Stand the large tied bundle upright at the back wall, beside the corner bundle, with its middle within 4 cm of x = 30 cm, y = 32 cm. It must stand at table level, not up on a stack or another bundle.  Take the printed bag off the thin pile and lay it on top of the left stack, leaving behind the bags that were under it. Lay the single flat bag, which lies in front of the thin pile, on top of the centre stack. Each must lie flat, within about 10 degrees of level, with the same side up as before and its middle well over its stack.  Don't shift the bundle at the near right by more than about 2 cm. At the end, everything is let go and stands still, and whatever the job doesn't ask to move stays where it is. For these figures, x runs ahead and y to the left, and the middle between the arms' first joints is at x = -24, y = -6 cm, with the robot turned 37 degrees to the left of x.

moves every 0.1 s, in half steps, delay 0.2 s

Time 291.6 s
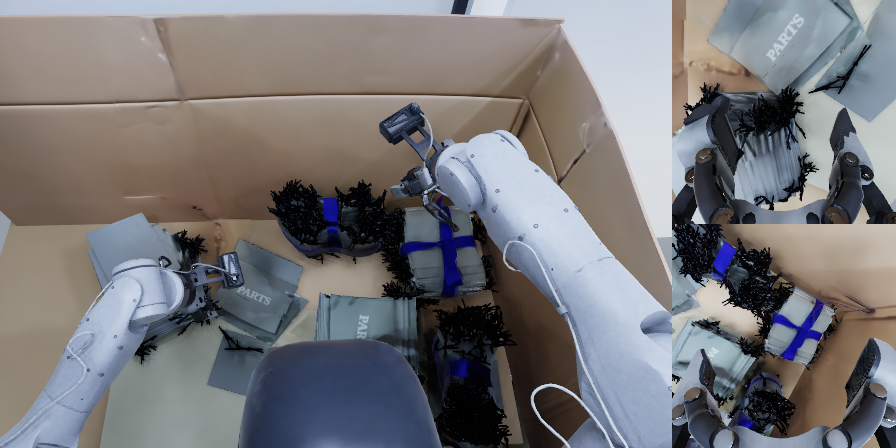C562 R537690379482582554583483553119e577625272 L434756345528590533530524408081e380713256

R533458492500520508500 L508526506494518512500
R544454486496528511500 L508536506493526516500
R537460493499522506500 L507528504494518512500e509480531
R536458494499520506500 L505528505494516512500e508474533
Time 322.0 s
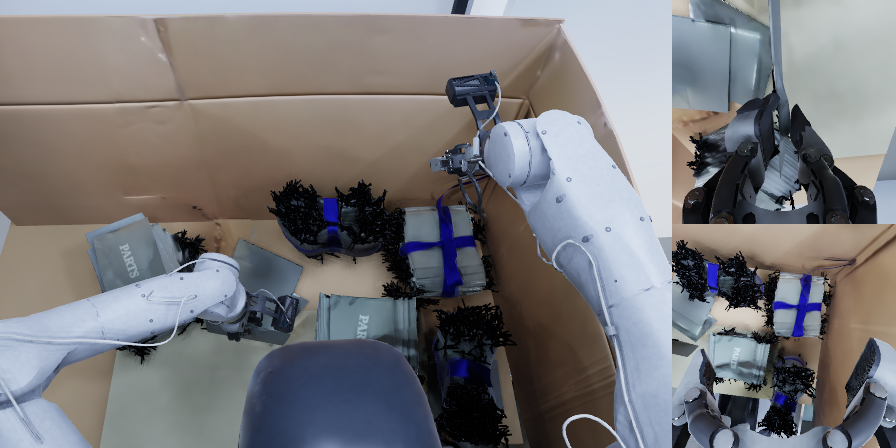C562 R553672374491583555598498518120e581621263 L452762328509600502483503402009e393660283

hold
hold
hold
hold
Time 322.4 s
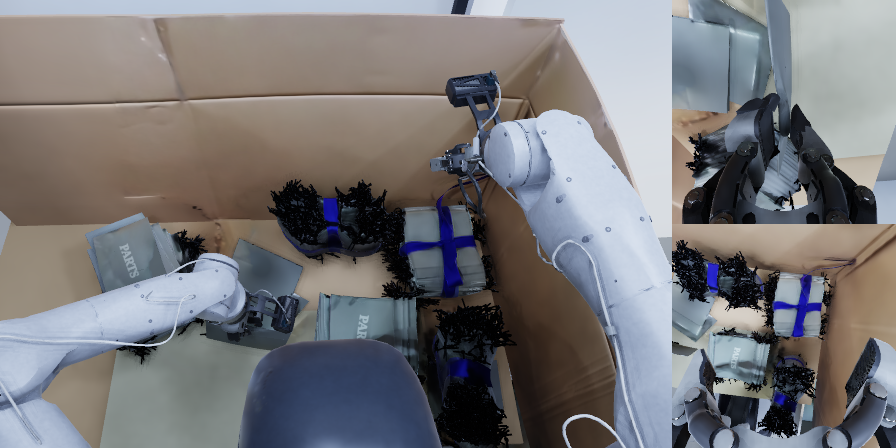C562 R553672374491583555598498518120e581621263 L452762327509600502483503402009e393660283

L520476534504496499493
L538452567506494499493
L547436588508494498493
L547436590508492498493
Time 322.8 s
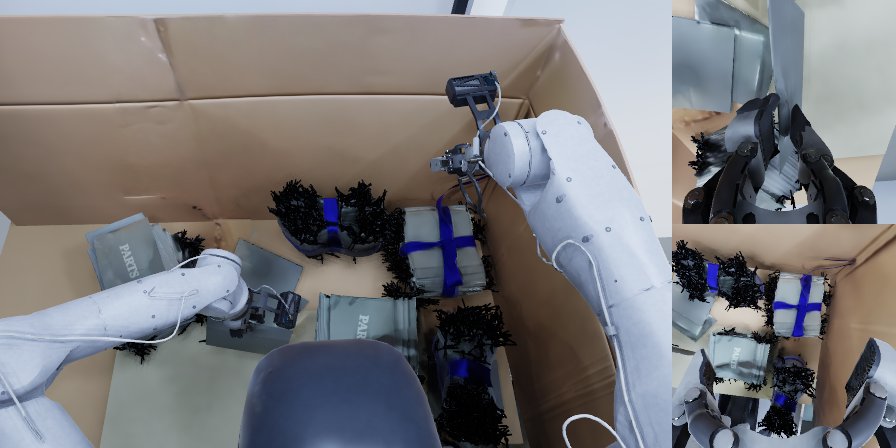C562 R553672374491583555598498518120e581621263 L455759331510600502484504401009e395659285

L546450576508492498493
L545462563508494500493e540504524
L543468554506494501493e540510522
L555480545505494497493
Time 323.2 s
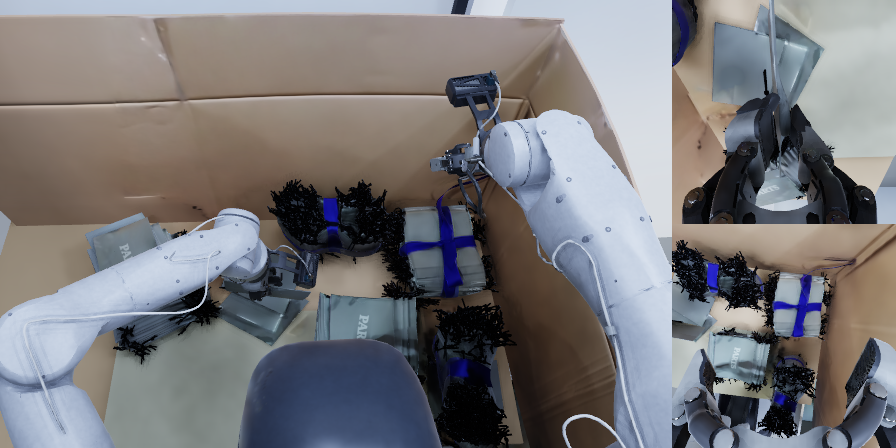C562 R553672374491583555598498518120e581621263 L464748347510599507489509401009e406656290

L562488539505494497493
L564494537503494497493
L566502530504494499493
L569510521506494499493
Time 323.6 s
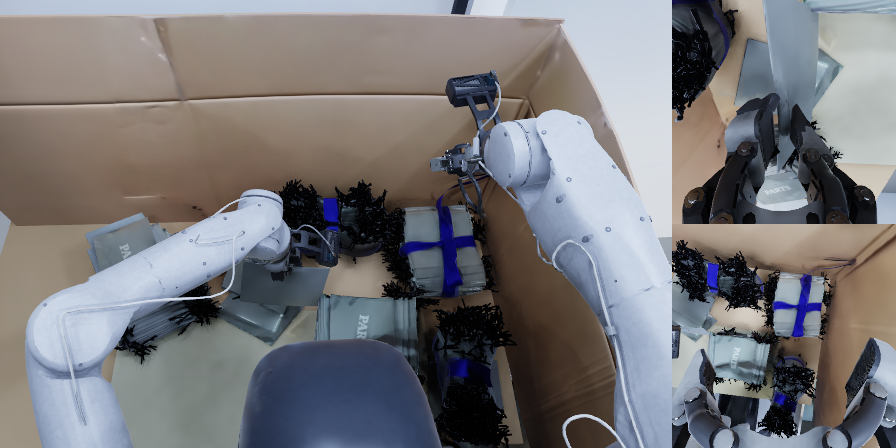C562 R553672374491583555598498518120e581621263 L475745356511599512493512401009e416658295

L571516514504494499493
L571518512503494497493
L572520508503496497493e550534513
L571522506504496499493e552538511
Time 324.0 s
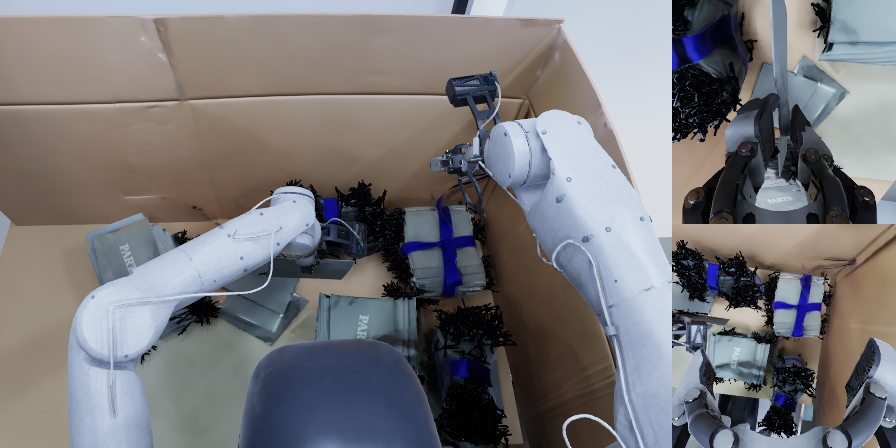C562 R553672374491583555598498518120e581621263 L489747360511598515498516401009e427661298

L544514504
L544512502501496498493
L556516510504494499493
L574524501503496497493
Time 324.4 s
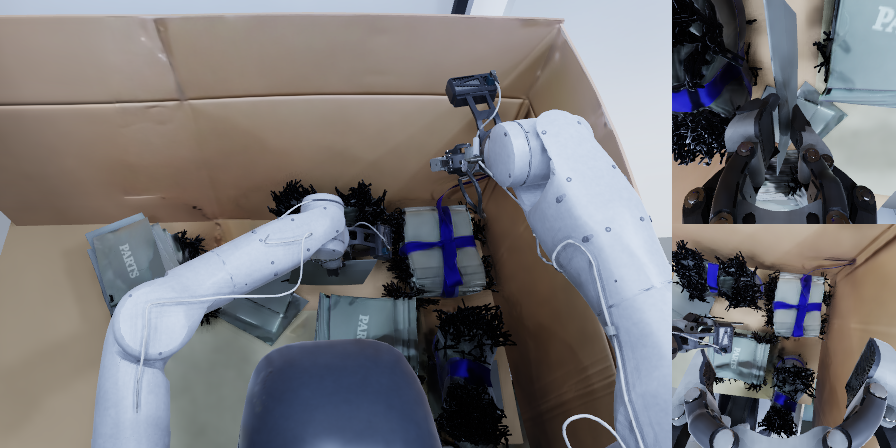C562 R553672374491583555598498518120e581621263 L501750361511598518501518402009e437667300

L561524480
L548524460498496499493
L538520458
L523518448496502499493
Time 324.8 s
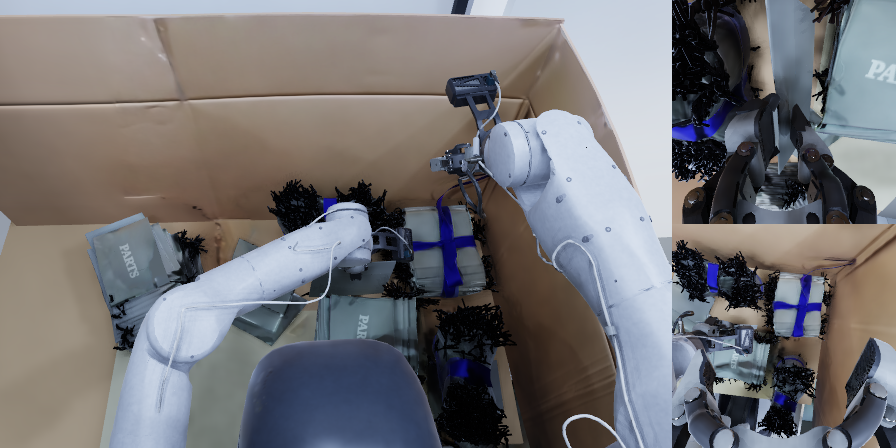C562 R553672374491583555598498518120e581621263 L512755359511597520505520402009e445671300

L509516434e474508504
L503512444496500501493e476508503
L507514441494502499493
L506516435494500499493
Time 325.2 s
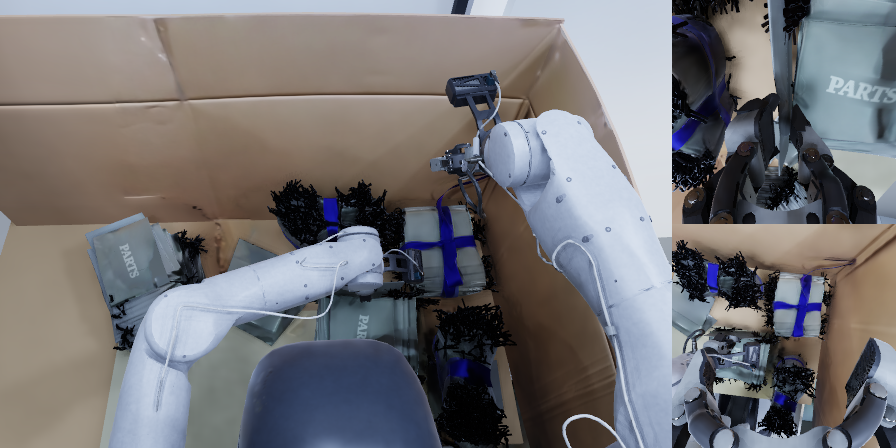C562 R553672374491583555598498518120e581621263 L516758348511598518505518402009e444672301

L505516441
L503520444496502499493
L502526438494502499493
L502526446
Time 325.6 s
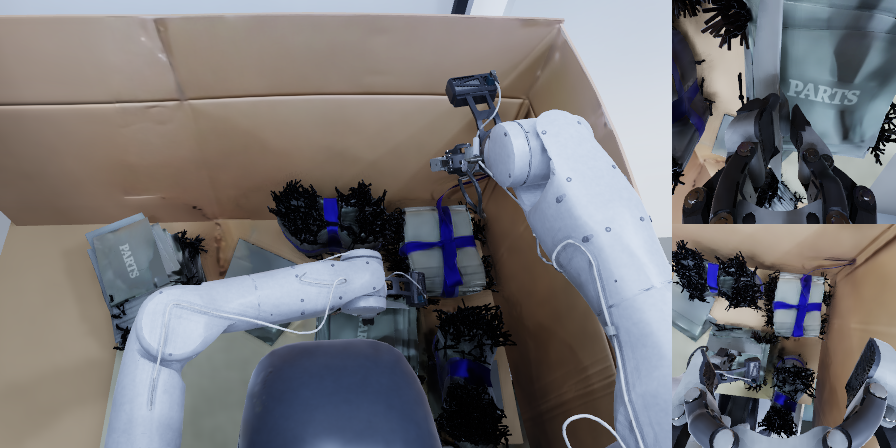C562 R553672374491583555598498518120e581621263 L517761337512598515504514401009e441673301

L502530448496500499493e492524502
L502534448496500499493e492528502
L502532448494502499493
L501516471
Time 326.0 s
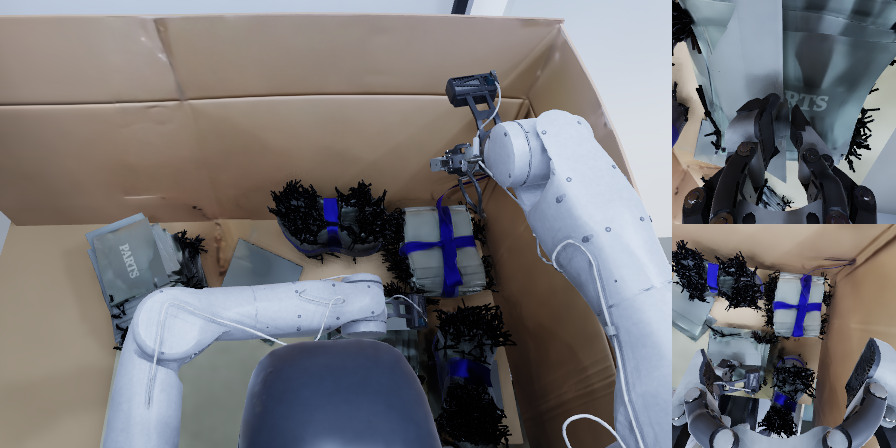C562 R553672374491583555598498518120e581621263 L518767326512599512504512401009e439675301

L499514480
L501516477498500500493
L500518475
L501514479
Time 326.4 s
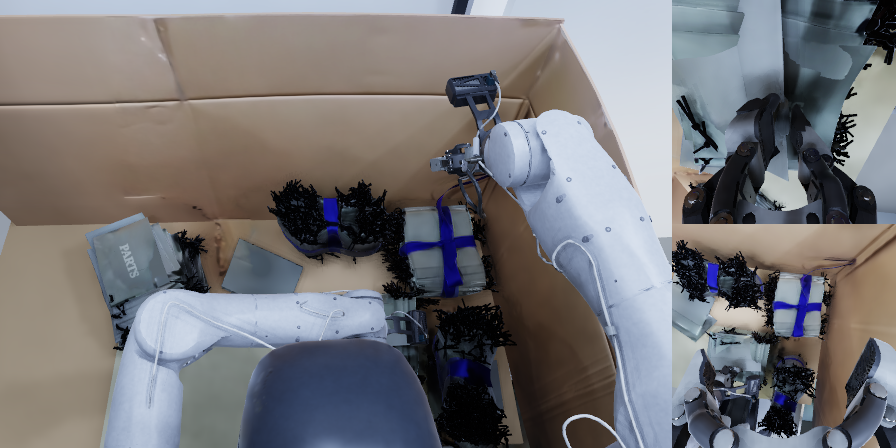C562 R553672374491583555598498518120e581621263 L518770320512599510504510401009e439678301

L502512483
L501510485498500500493
L501508487
L501508487
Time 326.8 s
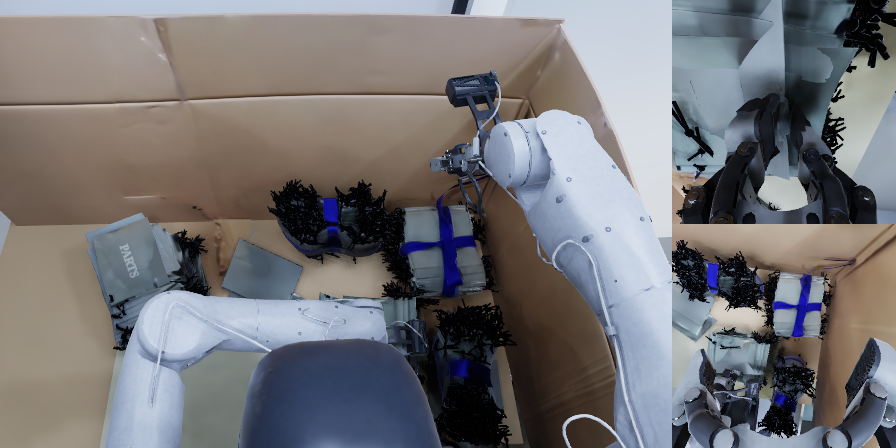C562 R553672374491583555598498518120e581621263 L518773315512599509503508400009e439679301

L501510487
L502508489
L501504494
Le496508499
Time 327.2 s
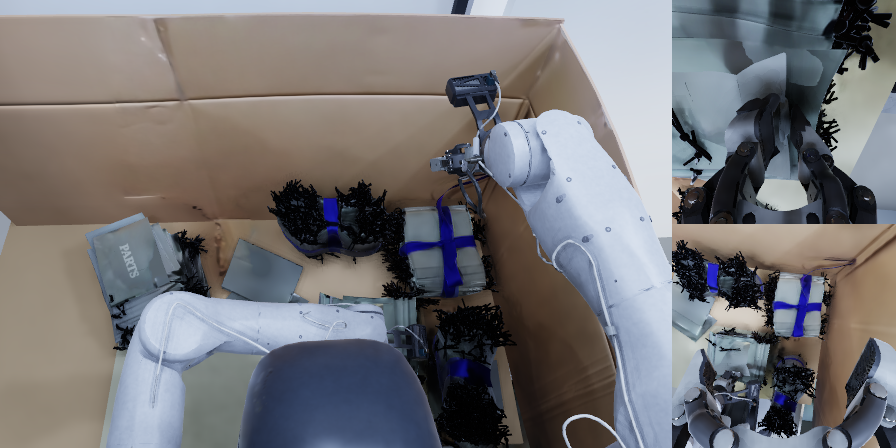C562 R553672374491583555598498518120e581621263 L518775313511599508503508400009e439680301

hold
hold
hold
hold
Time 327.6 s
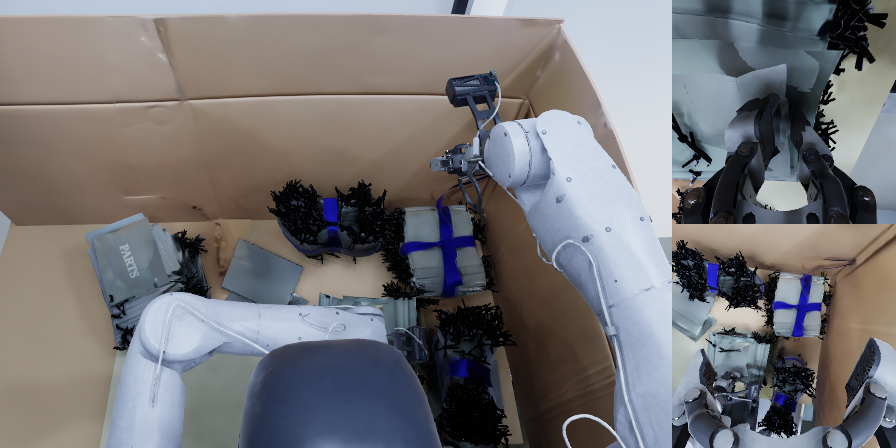C562 R553672374491583555598498518120e581621263 L518775313512599508503508400009e439681301

L500500500498500499538
L500500500498500499538
L502500501500500500528
L502500501500500500508
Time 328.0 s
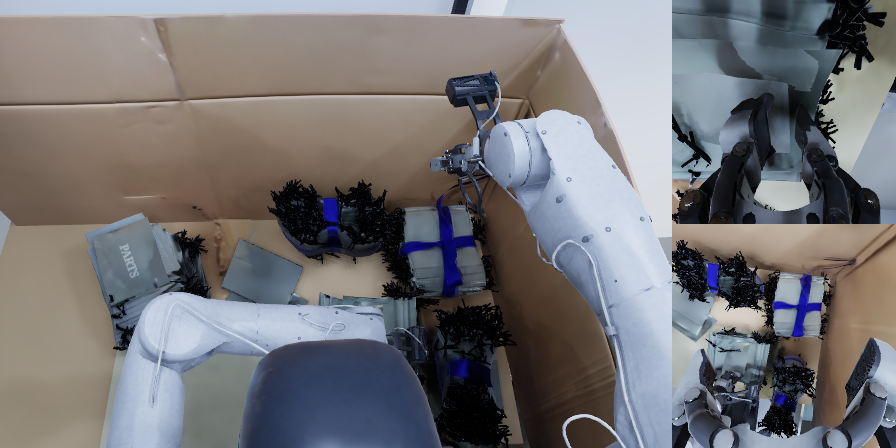C562 R553672374491583555598498518120e581621263 L518775312512599507503507400027e439681301

hold
hold
hold
L500472500
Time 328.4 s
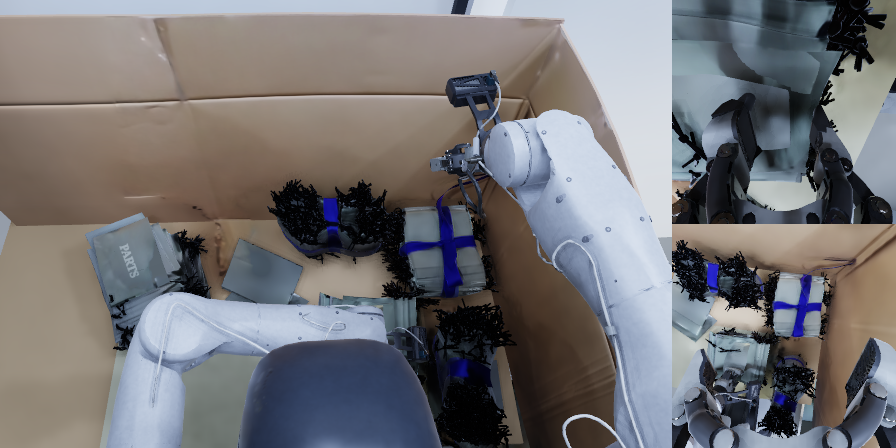C562 R553672374491583555598498518120e581621263 L518775313512599507503507400045e439681301

L498442500
L490424500
L477424499
L456428496
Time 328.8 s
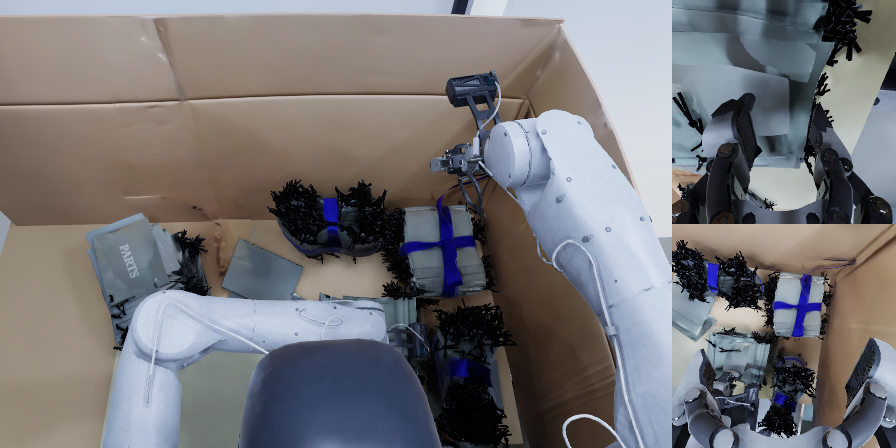C562 R553672374491583555598498518120e581621263 L517768312512599506503506400045e436678301

L439432492e428466490
L430434490e420466484
L430436490
L460460495
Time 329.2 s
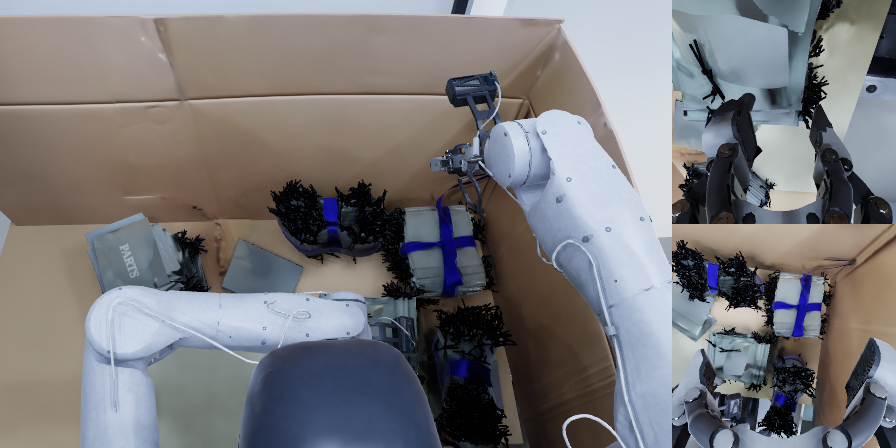C562 R553672374491583555598498518120e581621263 L507754311512599507503506400045e426670300

L487486499
hold
hold
hold
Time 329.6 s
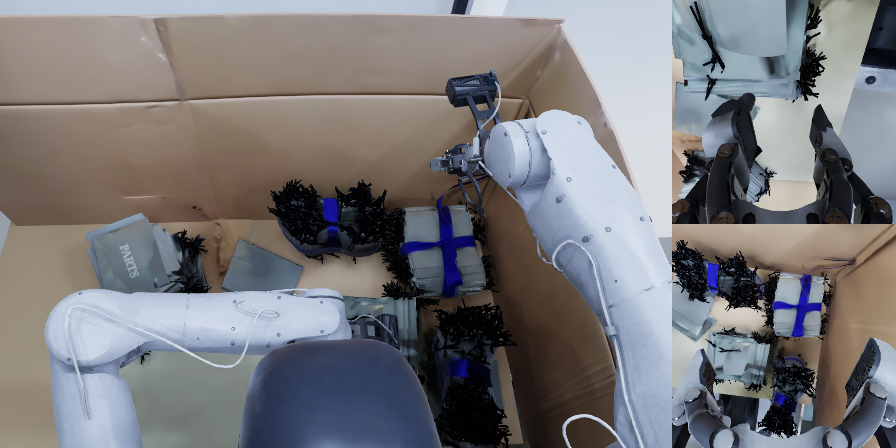C562 R553672374491583555598498518120e581621263 L501748310512599507503507400045e417666297

hold
hold
hold
hold
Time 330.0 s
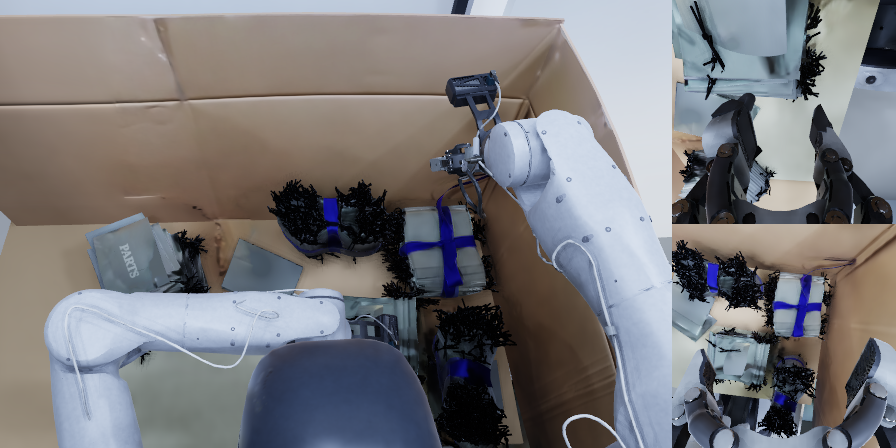C562 R553672374491583555598498518120e581621263 L501748310512599507503507400045e417666297

hold
hold
hold
hold
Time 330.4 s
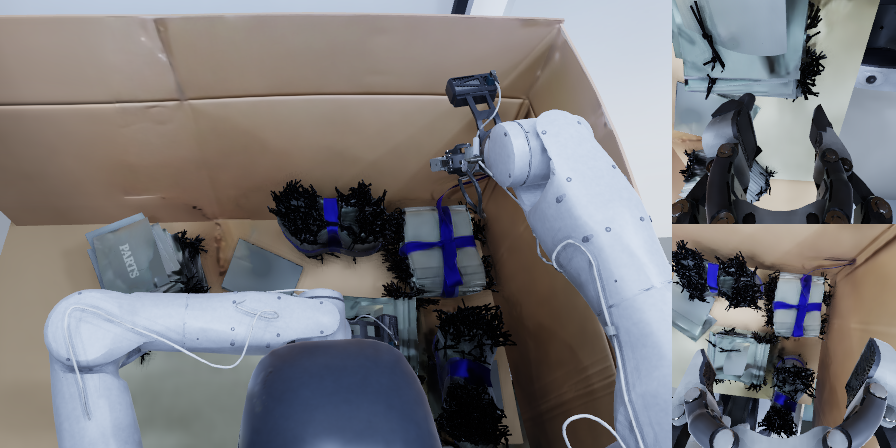C562 R553672374491583555598498518120e581621263 L501748310512599507503507400045e417666297

hold
hold
hold
hold
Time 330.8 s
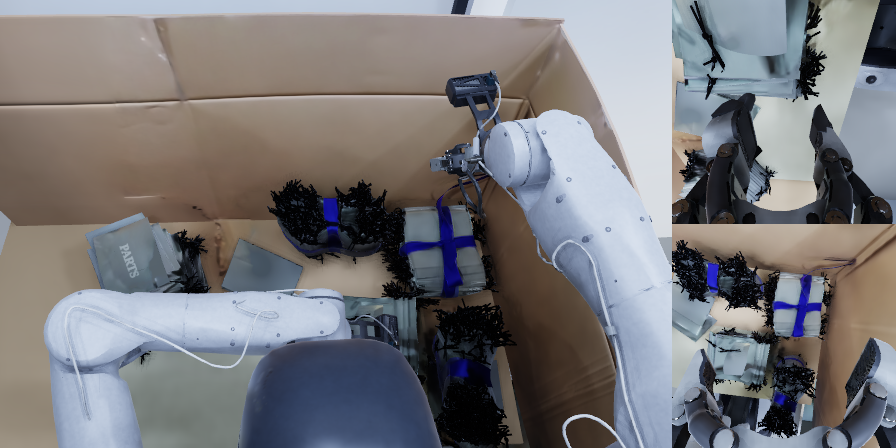C562 R553672374491583555598498518120e581621263 L501748310512599507503507400045e417666297

done
